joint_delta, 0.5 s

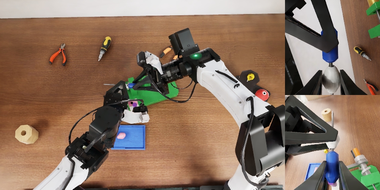R joints 23 108 85 -41 -62 -46, 331 48 211, -15 89 -42, 97 4 -26, 15. L joints -36 62 28 16 -22 92, 324 95 216, 93 -22 -29, -25 21 -95, 21. Camera 39 34 883, 36 0 -93, -2 -100 -1

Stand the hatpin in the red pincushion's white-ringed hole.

R499500500501499498485 L470529512515464485496
